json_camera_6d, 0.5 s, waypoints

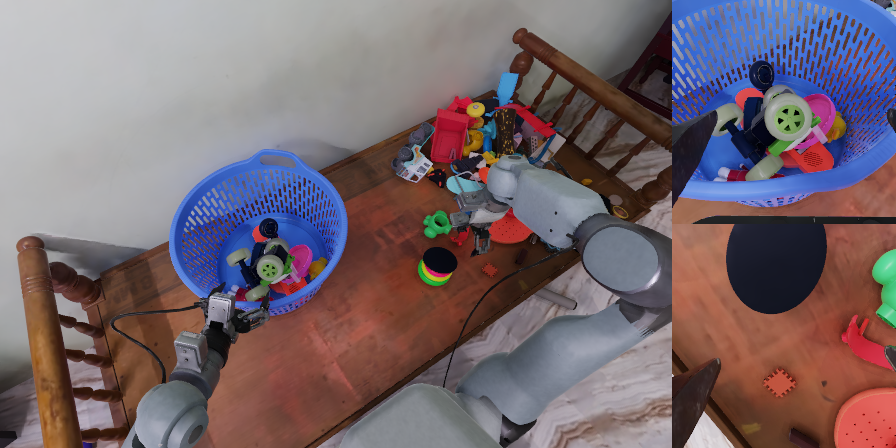R 382 51 1017, 0 51 86, -11 -86 51, 101. L -196 139 767, 16 -51 84, 98 15 -10, 101. Camera 1081, 0 -51 -86
{"right": {"position": [0.382, 0.051, 1.017], "rotation": [-0.994, 0.095, -0.061, -0.113, -0.856, 0.505], "gripper": 0.101}, "left": {"position": [-0.196, 0.139, 0.767], "rotation": [0.077, -0.846, -0.528, 0.984, 0.151, -0.098], "gripper": 0.101}}

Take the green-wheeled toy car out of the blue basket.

{"right": {"position": [0.383, 0.051, 1.017], "rotation": [-0.994, 0.096, -0.060, -0.113, -0.856, 0.505], "gripper": 0.101}, "left": {"position": [-0.188, 0.106, 0.896], "rotation": [0.092, -0.996, 0.017, 0.993, 0.090, -0.082], "gripper": 0.101}}
